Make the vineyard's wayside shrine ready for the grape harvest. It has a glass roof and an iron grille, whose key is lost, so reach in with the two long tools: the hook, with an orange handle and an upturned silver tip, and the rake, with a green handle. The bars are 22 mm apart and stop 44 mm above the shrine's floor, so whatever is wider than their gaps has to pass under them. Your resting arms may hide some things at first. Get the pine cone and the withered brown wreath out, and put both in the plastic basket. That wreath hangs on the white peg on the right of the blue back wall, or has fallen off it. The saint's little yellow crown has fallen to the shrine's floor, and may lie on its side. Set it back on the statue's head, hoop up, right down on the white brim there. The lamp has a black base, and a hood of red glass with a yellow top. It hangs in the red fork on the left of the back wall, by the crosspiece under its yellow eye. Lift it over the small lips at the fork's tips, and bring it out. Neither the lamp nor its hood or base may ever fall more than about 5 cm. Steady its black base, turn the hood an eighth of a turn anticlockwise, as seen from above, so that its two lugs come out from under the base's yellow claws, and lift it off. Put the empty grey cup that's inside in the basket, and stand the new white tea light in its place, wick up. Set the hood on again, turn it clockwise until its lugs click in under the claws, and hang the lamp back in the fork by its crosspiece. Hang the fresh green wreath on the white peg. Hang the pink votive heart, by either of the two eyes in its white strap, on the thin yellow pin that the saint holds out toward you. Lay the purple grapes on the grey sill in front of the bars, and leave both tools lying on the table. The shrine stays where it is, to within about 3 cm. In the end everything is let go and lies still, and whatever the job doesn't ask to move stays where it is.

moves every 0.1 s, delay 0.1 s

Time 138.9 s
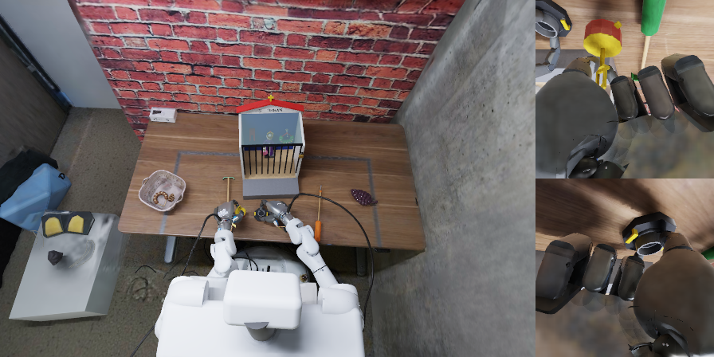C563 R501857388441581505492500400032e581807272 L477840386539587532435501576009e427804259

R500500500500500500505
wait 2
R500494500
R500488500
R507487492500496500500
R513491483500493500500
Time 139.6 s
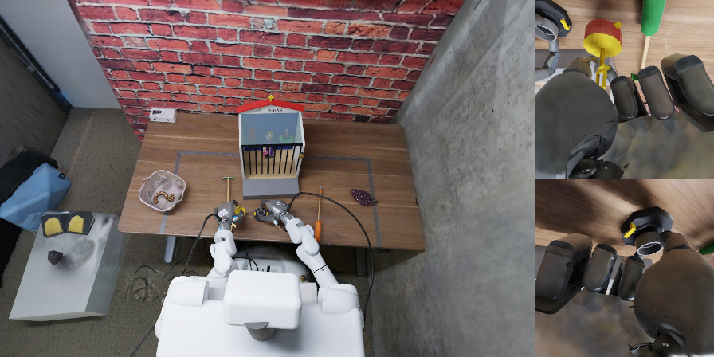C563 R501854387441581504493500400032e582806272 L477840386539587532435501576009e427804259

R520498475500490500500
R522501471500488500500
R524505471500489499500
R523506472500489499500
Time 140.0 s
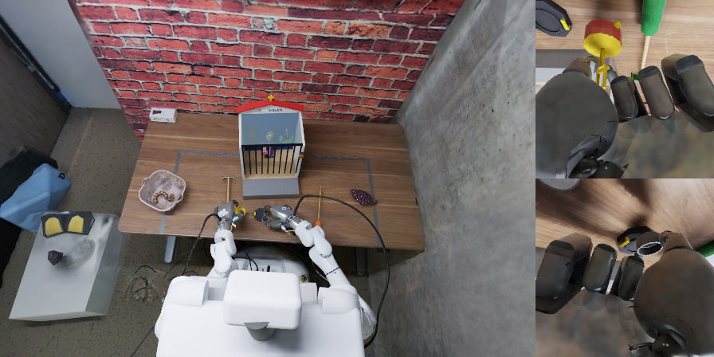C563 R507853377441581495508500400032e592803268 L477840386539587532435501576009e427804259

R515510480500493500500
R510514491
R505516494
R503516495
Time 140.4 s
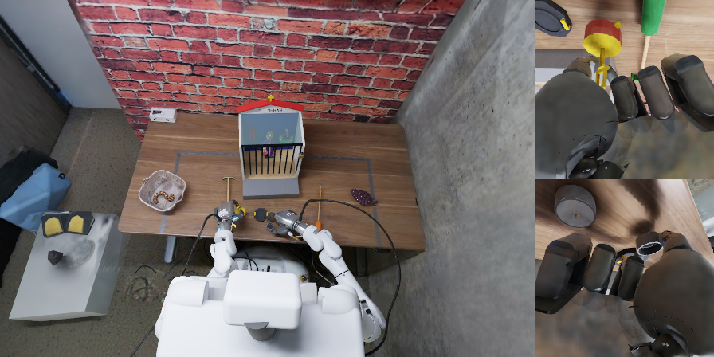C563 R512856371442581491516501401032e598799266 L477840386539587532435501576009e427804259

R501511496499499500517
R500505497499499500517
R499501499500500500510
R499501498
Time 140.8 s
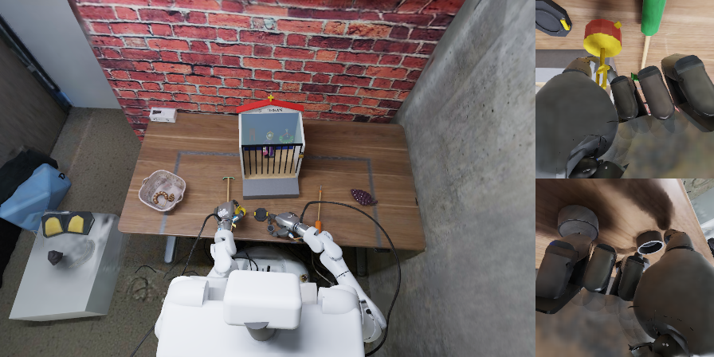C563 R513860370442581491516500401042e598799266 L477840386539587532435501576009e427804259

R499501498
R498500498
hold
R502488500500499499500
R506476500
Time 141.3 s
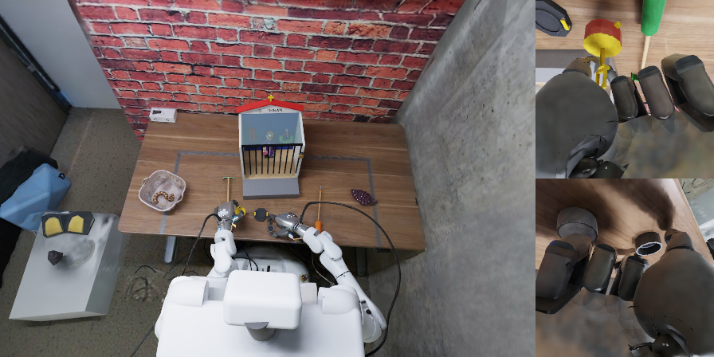C563 R513860369442581490516500401043e599799266 L477840386539587532435501576009e427804259

R515476506510493484500
R523485509518487470500
R523488510521482463500
R521491510521481462500e519485530
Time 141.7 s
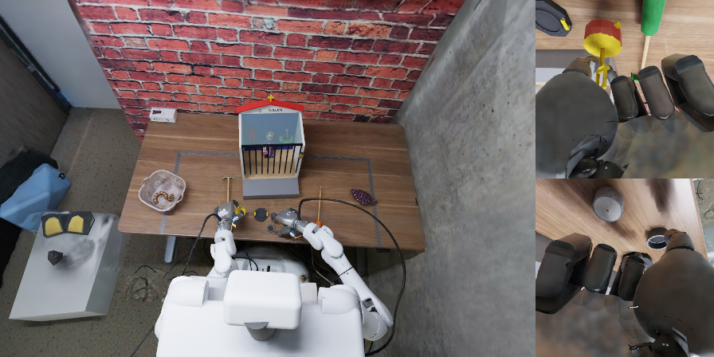C563 R520854370469595497530506405043e604796269 L477840386539587532435501576009e427804259

R521493510522481462505
R521494509522481462505
R519495507521481462505
R519496508521481462500
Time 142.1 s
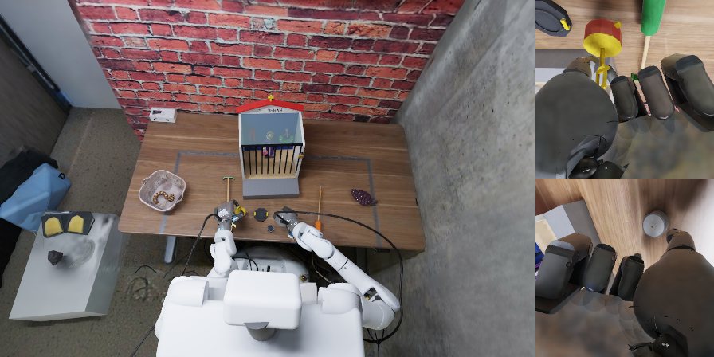C563 R530852374522595523557507418047e609791279 L477840386539587532435501576009e427804259

R510497504512488478500
R501499500503496494500
hold
hold
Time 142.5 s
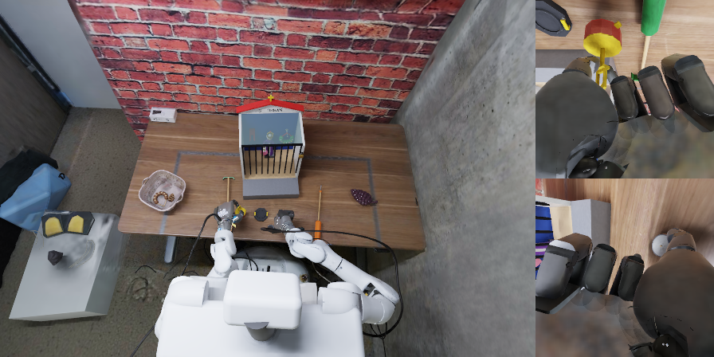C563 R534851375541582539569500427049e609791283 L477840386539587532435501576009e427804259

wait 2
R501510501
R501522501
R501526499
R499522497
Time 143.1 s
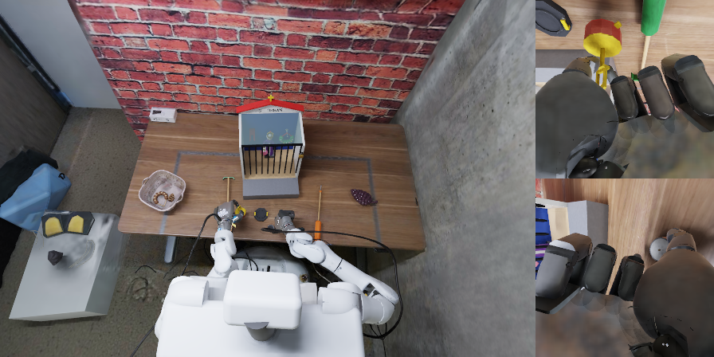C563 R535855376542582540568500427049e609791282 L477840386539587532435501576009e427804259

R498512498500500500495
R498505498500500500495
R498501498500500500489
R498501499500500500489
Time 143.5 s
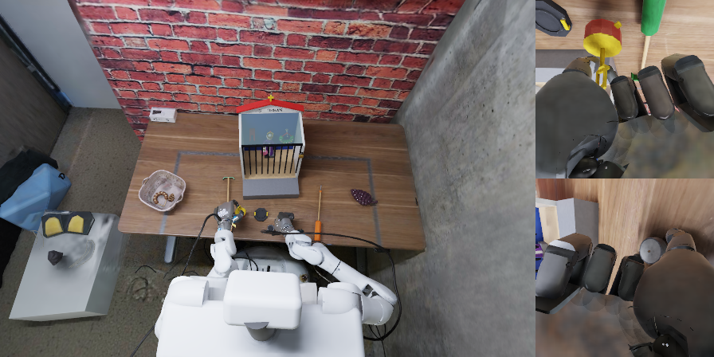C563 R535860376542582539568500427044e608792281 L477840386539587532435501576009e427804259

R498501499500500500489
R499501499500500500489
R500500499500500500489
R500500500500500500489
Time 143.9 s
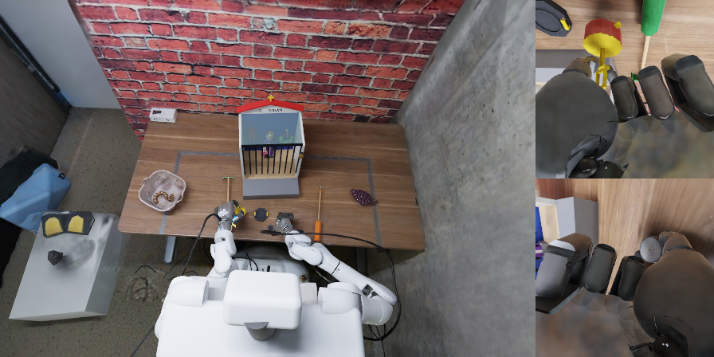C563 R534860376542582540568500427032e607792281 L477840386539587532435501576009e427804259

R500500500500500500495
R500500500500500500495
R500500500500500500495
R500500500500500500505
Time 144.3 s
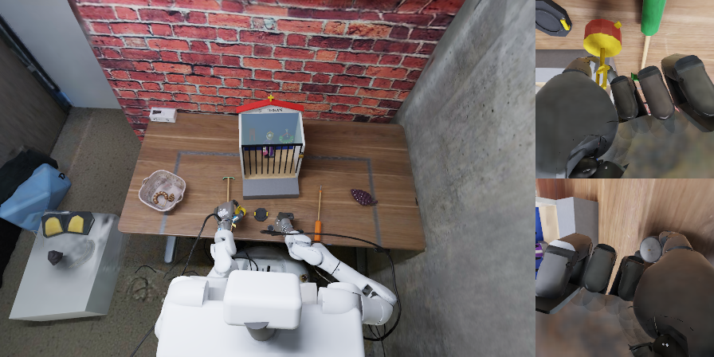C563 R534860376542582540568500427032e607792281 L477840386539587532435501576009e427804259

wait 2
R497487500
R494473501
R479472509501499501500
R468480516501498501500
R460490516500497501500
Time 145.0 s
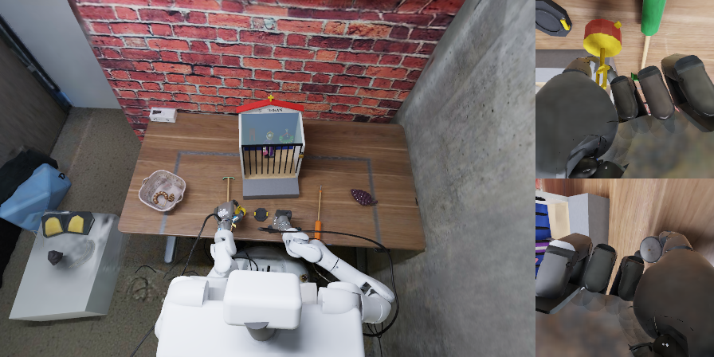C563 R530853377542582539569500427032e605794285 L477840386539587532435501576009e427804259

R458495516
R458497517501497500500
R457498517501497500500
R466501513
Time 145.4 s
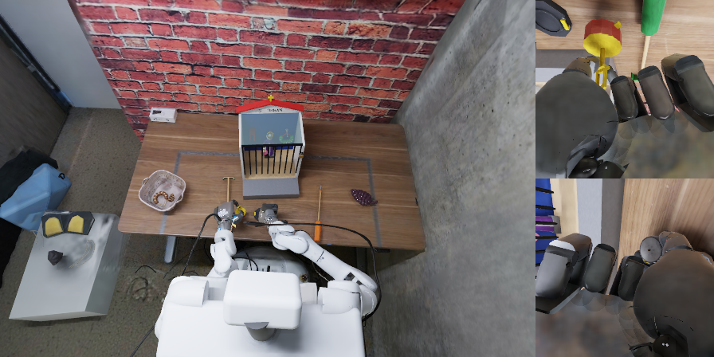C563 R514851383540582541571500430032e593799294 L477840386539587532435501576009e427804259

R472504510
R478508507
R479509505
R487505503
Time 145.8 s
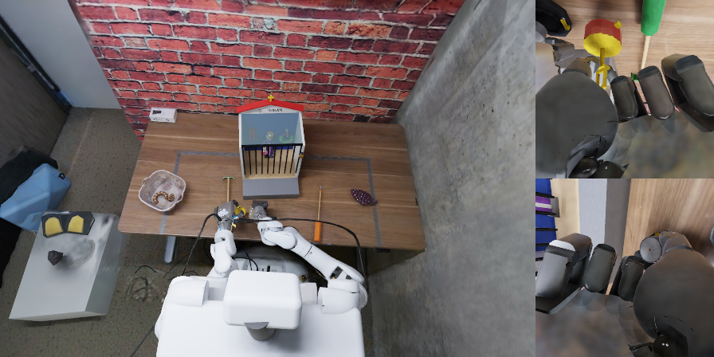C563 R503853387540582541571500430032e583801299 L477840386539587532435501576009e427804259

R495501501
R500499502
hold
hold
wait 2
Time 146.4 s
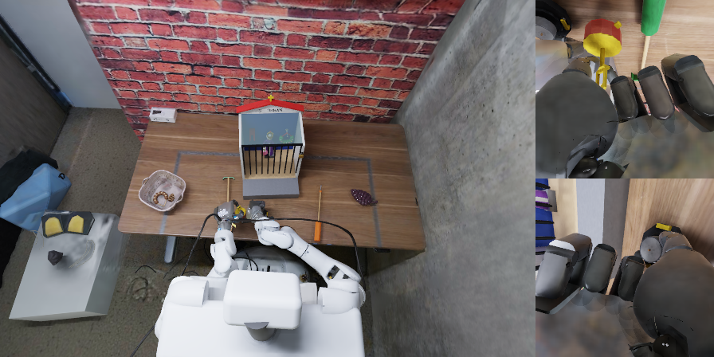C563 R501854388540582541572500430032e581802300 L477840386539587532435501576009e427804259

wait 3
R500503500
R500506500499499500500
R500508499
R501507499
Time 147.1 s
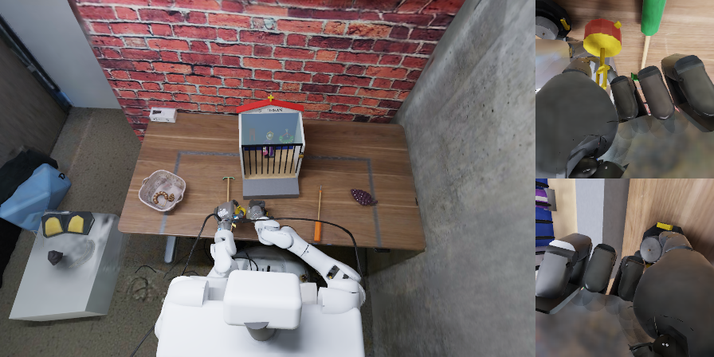C563 R501855388540582541572500431032e581802300 L477840386539587532435501576009e427804259

R501506499
R501506499
R501505499
R501503499
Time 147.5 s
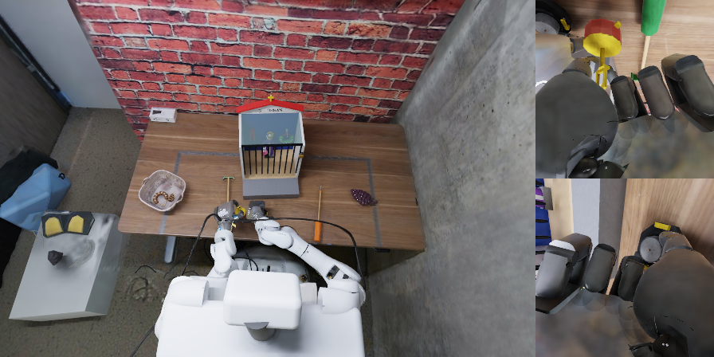C563 R501857388539582541572500431032e581802300 L477840386539587532435501576009e427804259

R501502498
R501502498
R501502498
R501502499
R501502499
R501502499
R501502499
R501502499
R501501499500500500515
R501501499500500500515
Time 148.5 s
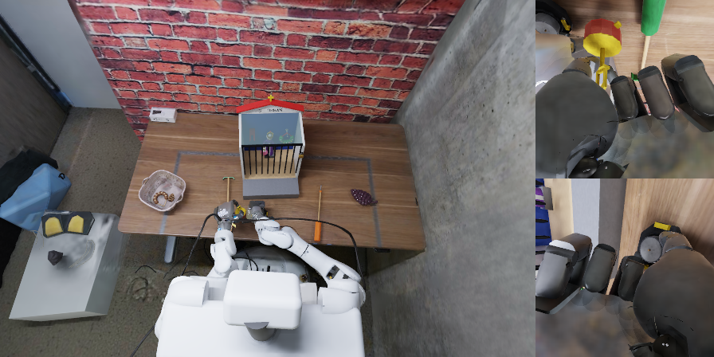C563 R501857388539582542572500431033e581802300 L477840386539587532435501576009e427804259

R501502499500500500508
hold
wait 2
R500490500
R501480500
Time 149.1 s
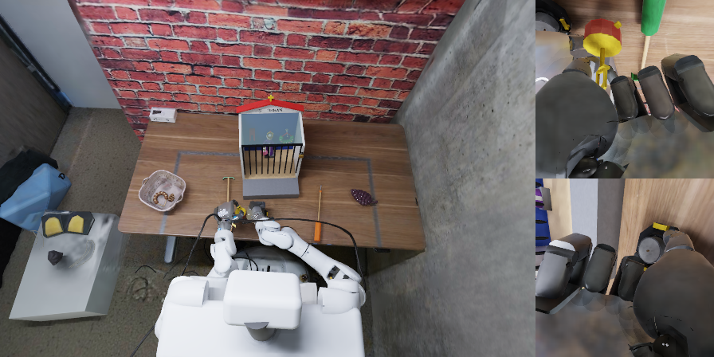C563 R501857388540582541572500431040e582802299 L477840386539587532435501576009e427804259

R505478502495508512512
R510480505491515524512
R517487505487521531518
R519492503485523534513
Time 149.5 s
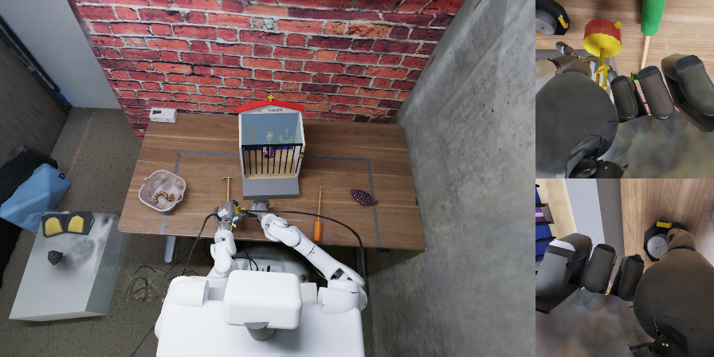C563 R503851387525593529562508422054e585802295 L477840386539587532435501576009e427804259

R520494503485523534519
R521495503485523534514
R516502502484524534513
R511509503484524534508
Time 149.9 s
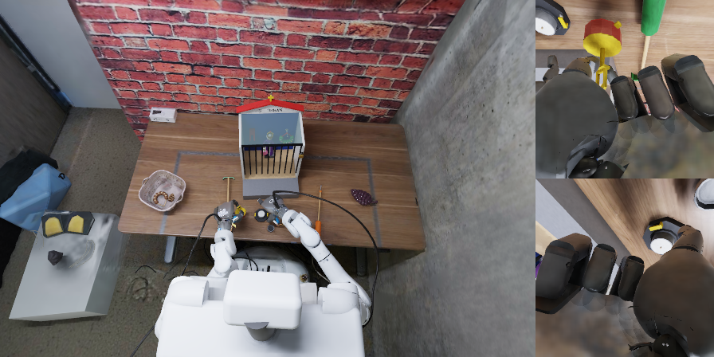C563 R508849387482598508530513405076e588804281 L477840386539587532435501576009e427804259

R501519501484522533505
R498524501485522532500
R499516500491513519500
R502507500497505506500
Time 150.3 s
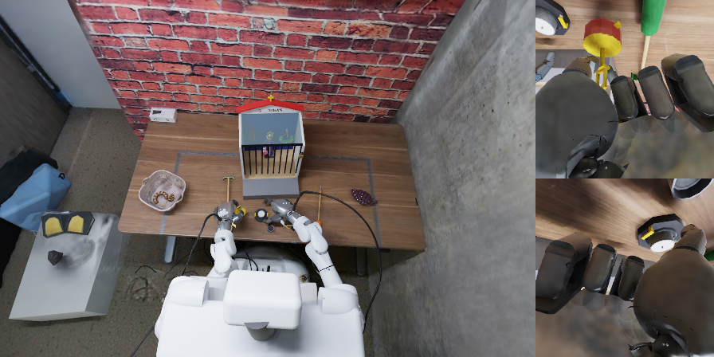C563 R508856386442582502498501400081e582807270 L477840386539587532435501576009e427804259

R502497504
R500496504
R500496503
R500496503
R501497503
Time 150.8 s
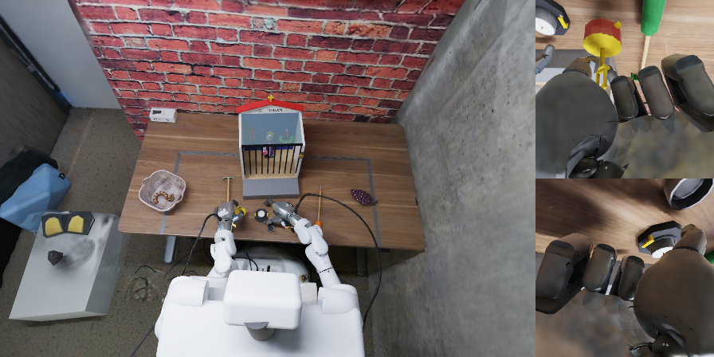C563 R508857386440580502496500400081e580807269 L477840386539587532435501576009e427804259

R500498502
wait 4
R496506499 L516501502501499501494
R492513497 L531502504501498502494
R490516495 L546504504
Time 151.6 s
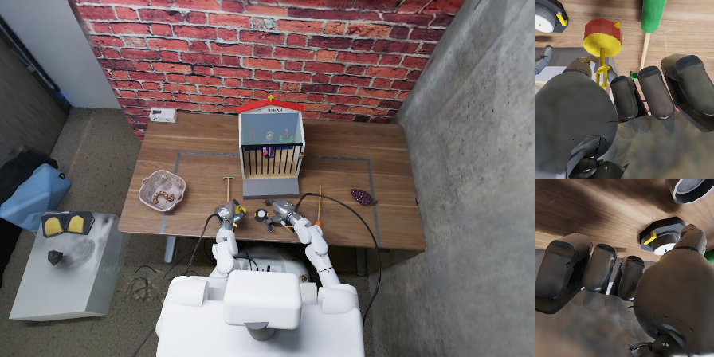C563 R508857387440580504495501400081e580807269 L477839386537587534434499575009e429804260

R490514496 L548504504500500501494e547507508
R493507498499500500495 L540504504e547504502
R496503498499500500495 L536507502498499499494
R499501499500500500489 L527507501
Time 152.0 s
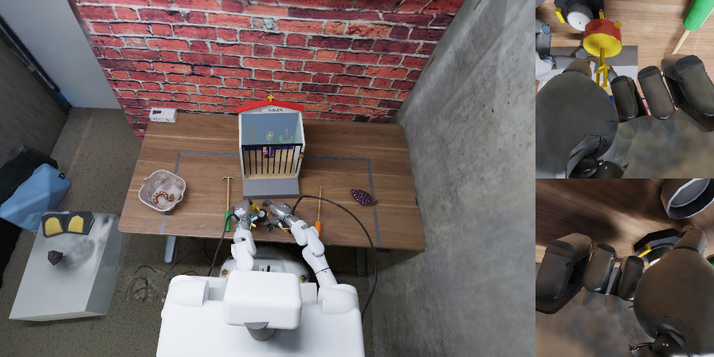C563 R505861387440580503495500400080e578807269 L494840388534587535433496574009e445807263

R499501499500499500489 L526504503
R499501498500499500489 L515502502e518498497
R500501499499500500489 L506501501e511498494
R500501499499500500489 L500503499
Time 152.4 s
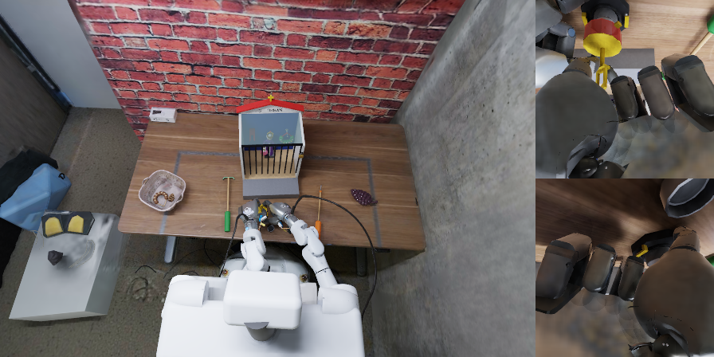C563 R504861387440580503495500400064e578807269 L502841388535587535433497574009e453807264

R500502499500500500489 L499504498
R500502499500500500495 L500502499
R500501499500500500495 L500502499
R500501499500500500495
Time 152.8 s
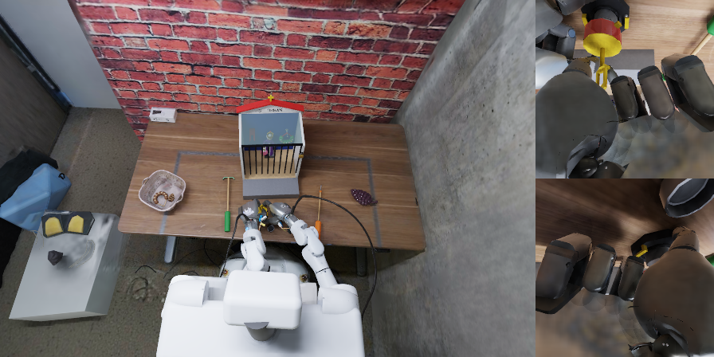C563 R504861387439580503495500400063e578807269 L502841388535587534433497574009e454807263

R500501499500500500505
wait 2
L499505500
L499509500
L498511499
Re500500500 L499507499e496500500
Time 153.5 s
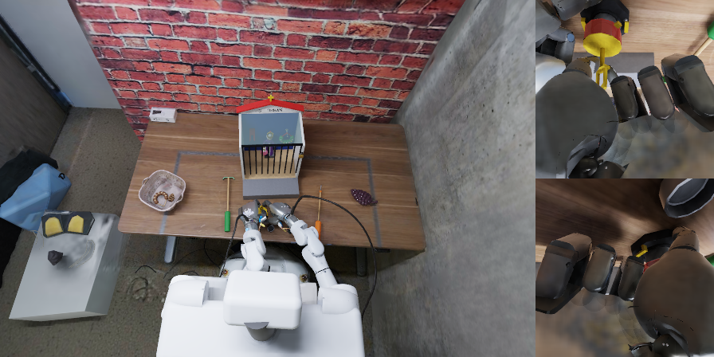C563 R504861387439579503495500400063e578807269 L502843388535587535433498574009e454807263

L499507499
L500507500
L500507500
L499506500e503499496
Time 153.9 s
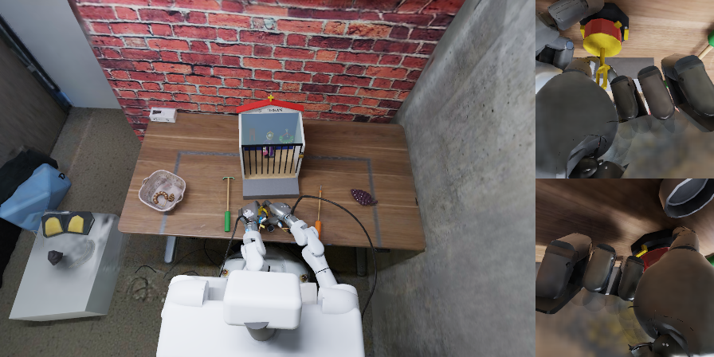C563 R504861387439579503495500400063e578807269 L502846388535587534432498574009e454807262

L499506500e503499495
L499505499
L500503499
L501502499
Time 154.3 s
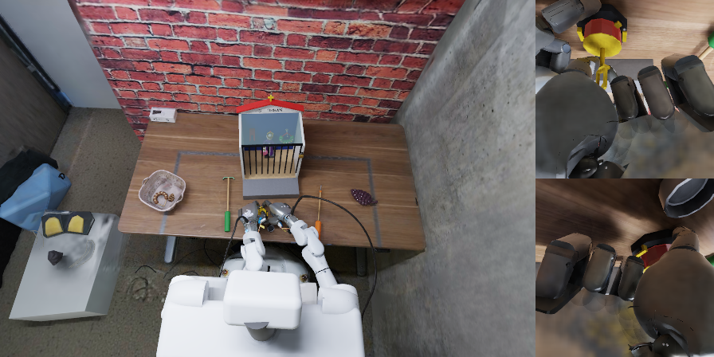C563 R504861387439579503495500400063e578807269 L501848388534587535433497574009e454807261

L501501499
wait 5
L500502499501508500494
L499502500501516500494
L497501499501520501494
L496501499500520502494
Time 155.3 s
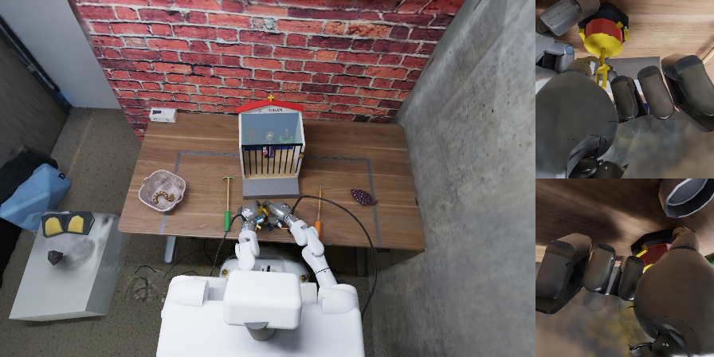C563 R504861387439579503495500400063e578807269 L502848388540587531443497582009e446807262

L496501499500519502494
L496501499500519501494
L497500500500516501494
L498499501500512501494
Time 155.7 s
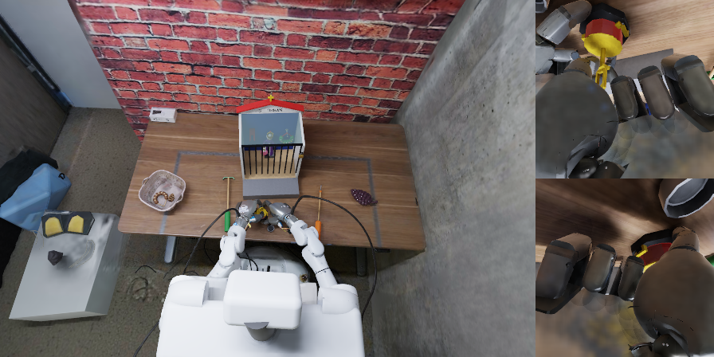C563 R504861387439579503495500400063e578807269 L502848388546587519467497594009e429806265

L499498501501513501494
L499498501501516501494
L498499500501518501494
L498499501501519501494
